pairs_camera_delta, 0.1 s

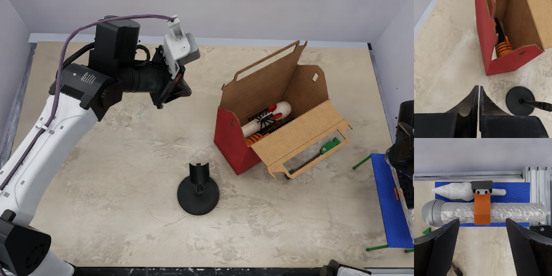R 449 98 673, 73 31 61, -2 90 -43, 70. L -42 -104 685, 80 -9 59, 37 85 -38, 0. Camera 862, 3 -41 -91

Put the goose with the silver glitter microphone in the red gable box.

R: position x=+11 y=+5 z=+4 rotation rx=+0.1 ry=+2.2 rz=-0.1 grip=-1 | L: position x=+0 y=+0 z=+0 rotation rx=+0.1 ry=+0.1 rz=+0.0
